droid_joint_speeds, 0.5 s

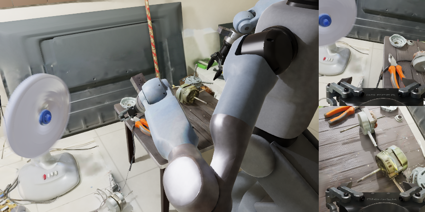R joints -113 -29 59 109 74 -28 -15, 466 -240 606, 29 31 -90, 84 -53 9, 103. L joints 83 -36 -36 -129 -78 41 -28, 440 268 608, 71 -19 -68, -14 -98 14, 103. Camera -285 779 1196, 63 -57 -53, -67 -74 0

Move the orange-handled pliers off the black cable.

[-0.43, -1.13, 0.03, -1.11, -0.14, 0.23, -0.94, 0.00, -1.29, -0.85, 1.25, 0.70, -0.52, -0.13, -1.38, 0.00]
